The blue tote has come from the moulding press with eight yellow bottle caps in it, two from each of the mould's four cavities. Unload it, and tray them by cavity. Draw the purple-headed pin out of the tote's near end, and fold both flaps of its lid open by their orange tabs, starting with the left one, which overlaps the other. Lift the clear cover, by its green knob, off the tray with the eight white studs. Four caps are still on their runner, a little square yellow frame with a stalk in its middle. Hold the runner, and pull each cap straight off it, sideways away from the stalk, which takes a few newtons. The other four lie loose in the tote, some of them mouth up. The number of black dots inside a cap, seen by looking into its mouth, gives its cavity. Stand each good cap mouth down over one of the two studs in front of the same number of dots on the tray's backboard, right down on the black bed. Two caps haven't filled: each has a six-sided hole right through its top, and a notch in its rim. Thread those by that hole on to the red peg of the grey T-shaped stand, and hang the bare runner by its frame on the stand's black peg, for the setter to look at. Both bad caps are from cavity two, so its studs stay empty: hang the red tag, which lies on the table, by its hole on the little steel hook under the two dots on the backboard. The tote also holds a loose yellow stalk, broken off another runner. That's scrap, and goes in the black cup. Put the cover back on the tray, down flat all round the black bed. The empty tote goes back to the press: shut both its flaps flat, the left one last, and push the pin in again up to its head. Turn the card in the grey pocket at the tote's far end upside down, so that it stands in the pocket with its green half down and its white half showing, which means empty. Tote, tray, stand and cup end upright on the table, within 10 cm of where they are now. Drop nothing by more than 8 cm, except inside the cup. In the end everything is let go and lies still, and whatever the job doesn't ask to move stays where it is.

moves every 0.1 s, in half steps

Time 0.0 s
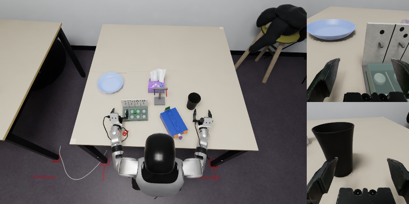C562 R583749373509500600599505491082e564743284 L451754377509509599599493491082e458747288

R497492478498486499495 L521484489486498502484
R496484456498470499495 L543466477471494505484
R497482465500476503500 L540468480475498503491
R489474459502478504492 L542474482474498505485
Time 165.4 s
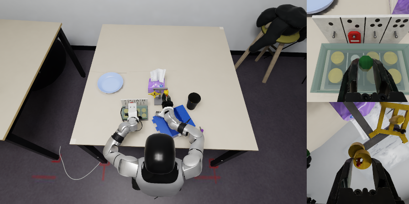C562 R525733393494517598423437506029e559719318 L474749372498557582600500503020e446732303

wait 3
R500500500500500500518 L500506507
R500500500500500500518 L499512514
R500500500501500498515 L497522513
L497532508
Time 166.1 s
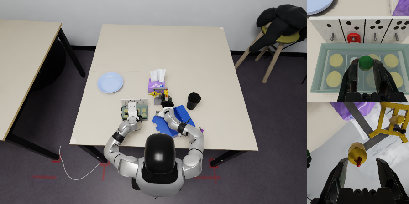C562 R525733393494517598423437506046e559719318 L474751374498557582600500503020e447732304

L499534502
L498538499
R500498470499498504500 L498526499
R502496438498498509500 L498516499
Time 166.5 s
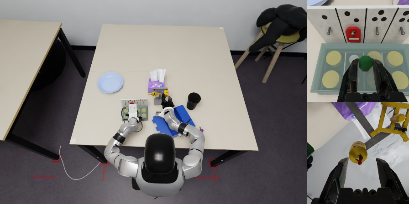C562 R526733390495519598424435508046e560719317 L474755374498557582600500503020e447734302

R497496438498496509500 L498508499
R492488454500496520500 L500508497
R493490470494496531500 L500508497
R499494474491498541500 L500508497
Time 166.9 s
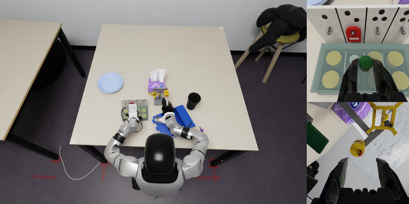C562 R525733382490520597433427508046e565721314 L473755374498557582600500503020e447734302

R501496478488498546500 L500506497
R501502483483498548500
R501498486485498546500
R501500486485498546500
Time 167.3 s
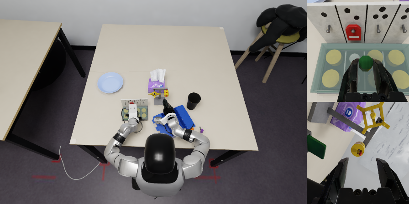C562 R524733380483524595454412514046e567724311 L473756374498557582600500503020e447734302

R501500486483498548500
R503500487483498548500
R501500486483498545500
R502500484483498545500
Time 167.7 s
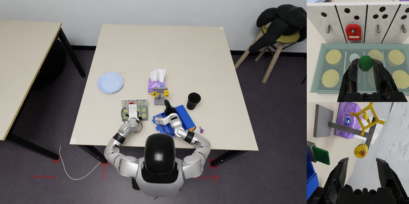C562 R525733378476527593479405522046e569727307 L473756374498557582600500503020e447734302

R501500483485498546500
R500500480483496548500
R501498478486496547500
R504498475485496546495
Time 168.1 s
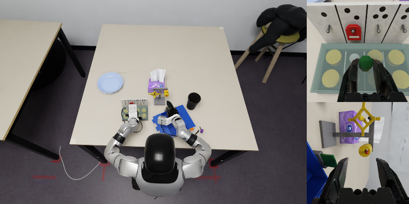C562 R526733375468528591505405531045e570730303 L473756374498557582600500503020e447734302

R506498472485496546495
R509496469485496549495
R511496463485496549500
R518494456486498547500
